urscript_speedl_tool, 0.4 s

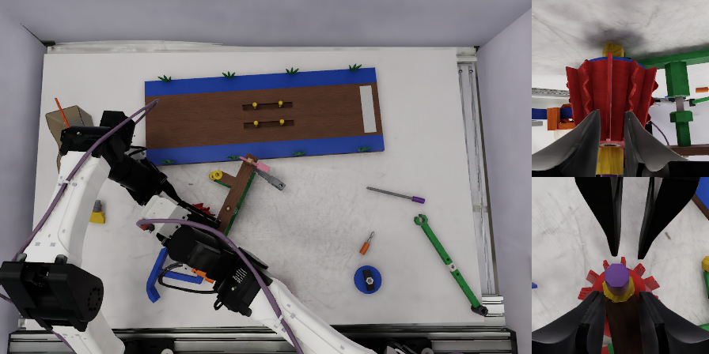R -163 719 6, -62 63 47, 57 -5 82, 25. L -200 763 42, 41 87 -29, 66 -6 75, 14. Camera 841, 1 99 13, 100 -1 0

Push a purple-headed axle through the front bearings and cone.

speedl(in_tool([-0.089, 0.122, -0.115, -0.16, -0.37, 0.16]), a=5) # right
rq_move(178) # right
speedl(in_tool([0.030, 0.042, -0.180, 0.19, 1.28, 0.07]), a=5) # left
rq_move(212) # left
